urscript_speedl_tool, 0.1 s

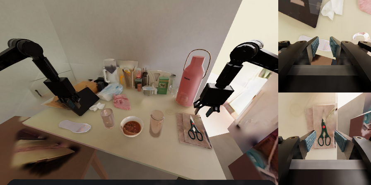R 374 393 386, 6 98 16, 95 -1 -32, 51. L -418 379 444, 0 98 18, 100 0 2, 30. Base. Camera 547, 0 53 85, 100 1 0

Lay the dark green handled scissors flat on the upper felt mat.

halt
